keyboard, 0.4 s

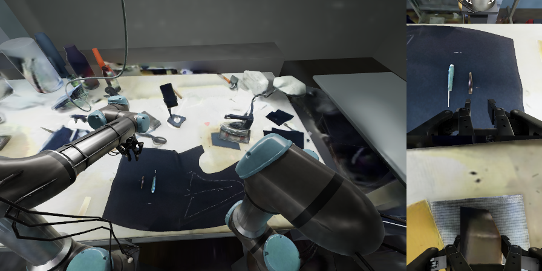R 401 885 370, 0 100 0, -100 0 1, 66. L -374 763 494, 2 93 -37, -100 0 -6, 32. Camera 907, -1 76 65, 100 1 0

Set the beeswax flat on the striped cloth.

R> x40 L> x1
